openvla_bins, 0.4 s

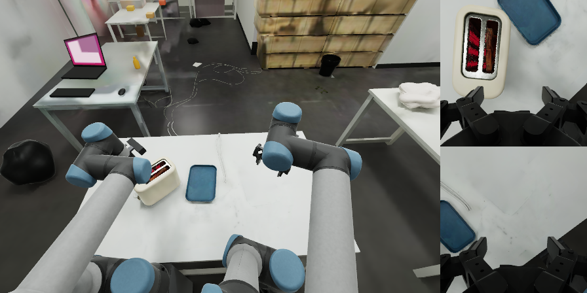R 194 88 744, 1 64 77, 79 47 -40, 85. L -340 129 806, 18 61 78, 74 43 -51, 85. Camera 973, -1 -66 -75

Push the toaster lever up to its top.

128 128 128 128 128 128 255 72 164 155 163 146 122 255
